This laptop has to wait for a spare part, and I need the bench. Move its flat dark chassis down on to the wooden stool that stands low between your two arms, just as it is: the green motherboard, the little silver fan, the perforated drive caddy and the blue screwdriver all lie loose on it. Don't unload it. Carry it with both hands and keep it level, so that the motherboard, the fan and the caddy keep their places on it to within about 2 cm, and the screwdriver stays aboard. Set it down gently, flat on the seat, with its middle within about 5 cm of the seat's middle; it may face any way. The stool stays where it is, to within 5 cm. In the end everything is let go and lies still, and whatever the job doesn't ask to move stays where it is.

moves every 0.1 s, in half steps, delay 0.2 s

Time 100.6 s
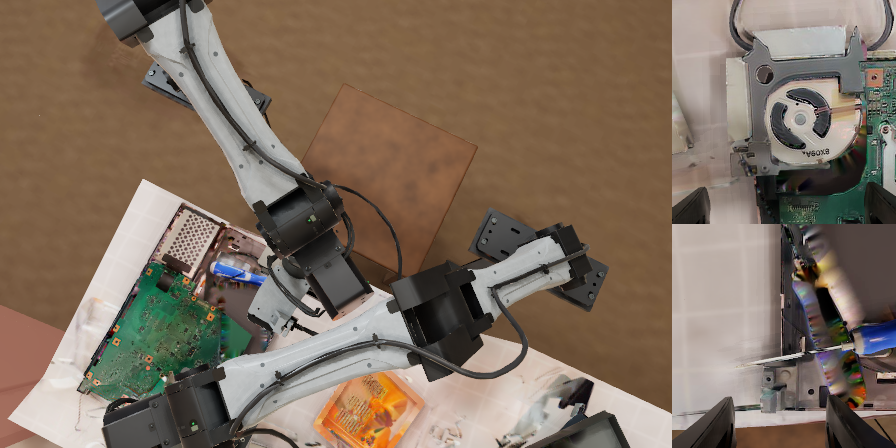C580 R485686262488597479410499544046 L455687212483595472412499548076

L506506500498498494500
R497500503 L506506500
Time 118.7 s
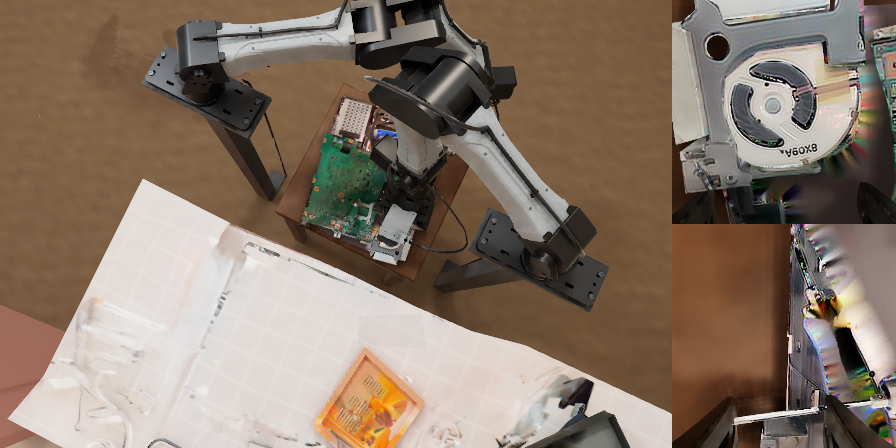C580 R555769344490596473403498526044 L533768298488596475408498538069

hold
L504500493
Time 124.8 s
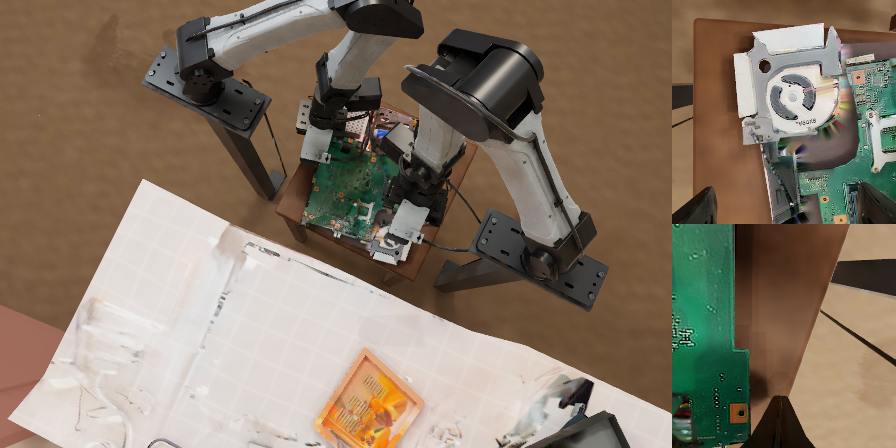C580 R490768346485599494402486514000 L536750297488596475408498538069

R503512476496498507500
R502510479495496506500
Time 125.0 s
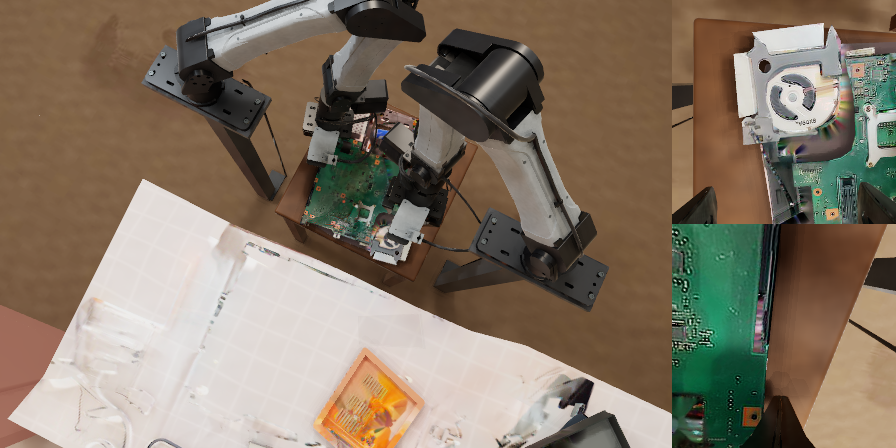C580 R493769346486599494402486514000 L536750297488596475408498538069

R495510483495496506500
R493510483493496506500
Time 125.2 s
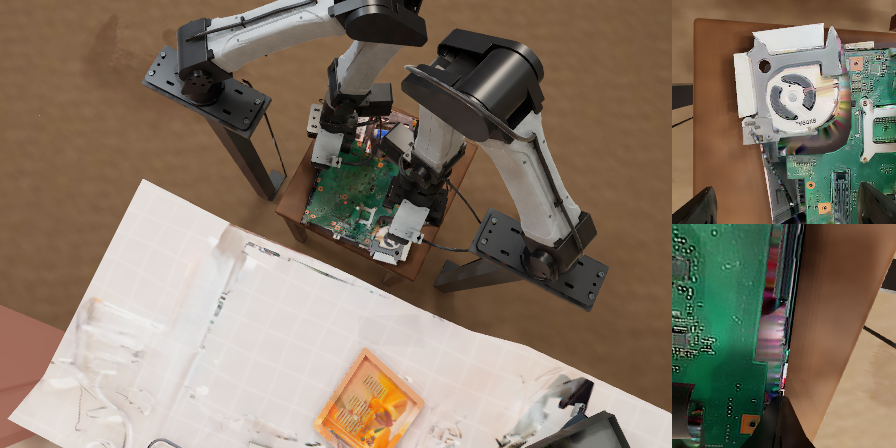C580 R494769345485599495402486514000 L536750297488596475408498538069

R484502490493498506500
R475494495495498504500
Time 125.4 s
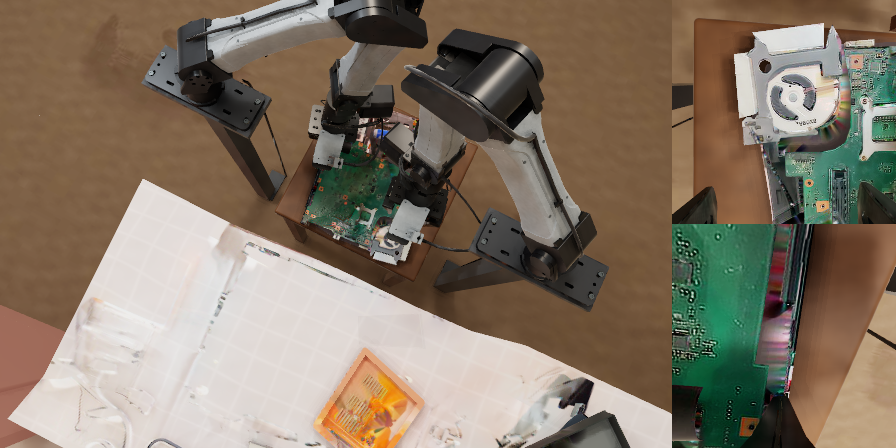C580 R495769345484599495402485514000 L536750297488596475408498538069

R473464500495498504500
R472436504494498502500
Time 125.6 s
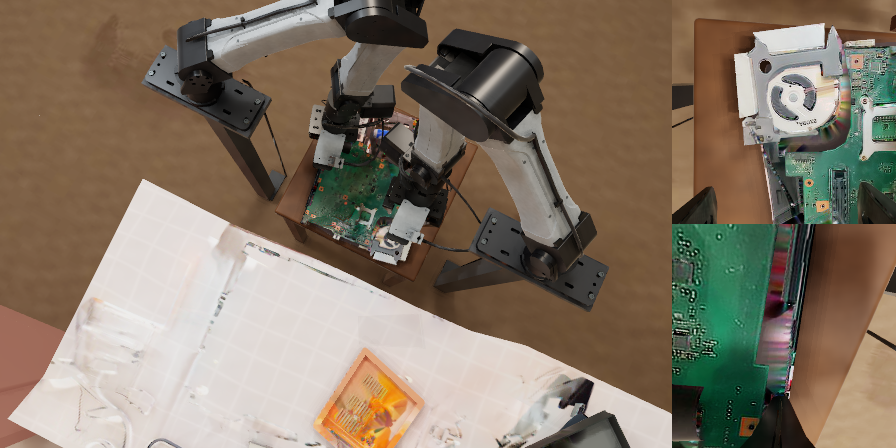C580 R494768345484599495402485514000 L536750297488596475408498538069

R490410509
R498398509
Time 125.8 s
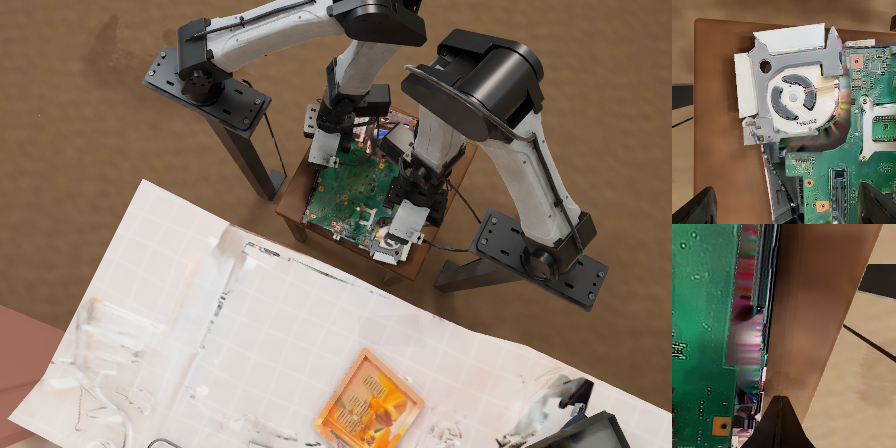C580 R490764345482598494402483513000 L536750297488596475408498538069

R494432500495502504500
R482468495494504508500
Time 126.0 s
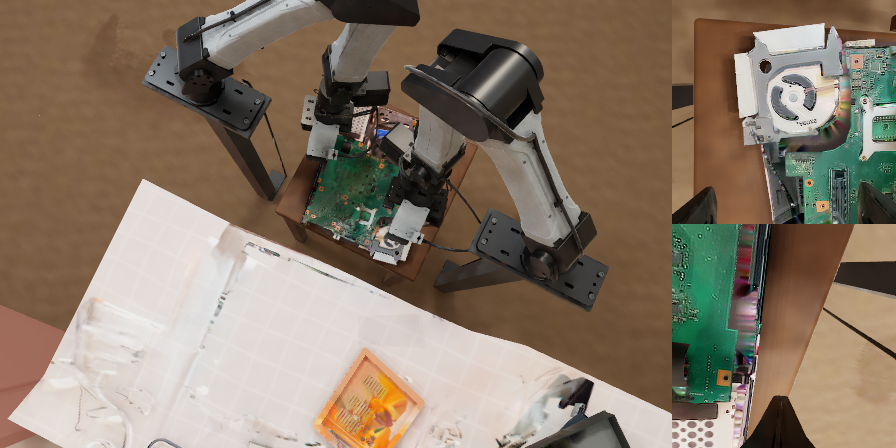C580 R493755347486599494401487511000 L536750297488596475408498538069

R470498490493502512500
R470504490495502512500
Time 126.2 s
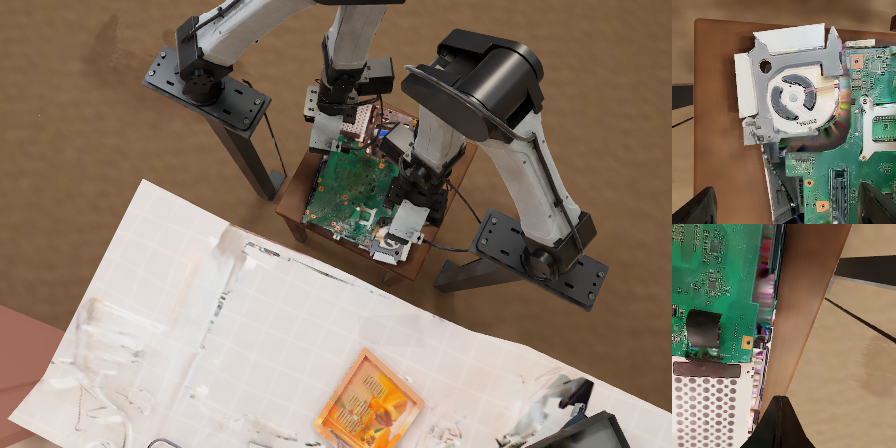C580 R494751347488599494401489512000 L536750297488596475408498538069

R479504492495502510500
R481506491496502507500
